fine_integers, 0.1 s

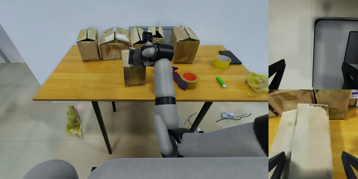R 651 29 126, 78 28 -56, 17 -96 -24, 89. L 172 239 -340, 15 1 -99, 1 -100 0, 89. Base. Camera 63 58 481, 72 -1 -69, -1 -100 0
65098,2950,12635,-25394,-691,-12800,8869,17200,23891,-34042,-31273,-122,-2379,8924,0,0,0

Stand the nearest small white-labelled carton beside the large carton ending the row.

65136,2970,12529,-25343,-768,-12799,8483,17196,23897,-34043,-31268,-126,-2381,8924,0,0,-5
